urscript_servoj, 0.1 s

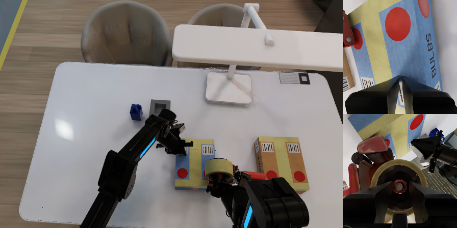R joints 8 120 11 80 -8 35, 331 -178 173, 83 27 -49, 8 81 58, 23. L joints -24 172 144 -54 36 -12, 455 -60 76, -16 -56 -81, 20 79 -58, 0. Camera 67 -26 1104, 49 2 -87, 3 -100 -1
servoj([0.1393, 2.0932, 0.1989, 1.4045, -0.1414, 0.6185]) # right
rq_move(184) # right
servoj([-0.4155, 3.0012, 2.5121, -0.9395, 0.6224, -0.2019]) # left
rq_move(255) # left

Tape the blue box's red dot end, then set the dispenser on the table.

servoj([-0.0132, 2.0387, 0.1781, 1.3343, -0.2969, 0.4962]) # right
rq_move(255) # right
servoj([-0.4164, 3.0067, 2.5186, -0.9475, 0.6161, -0.2030]) # left
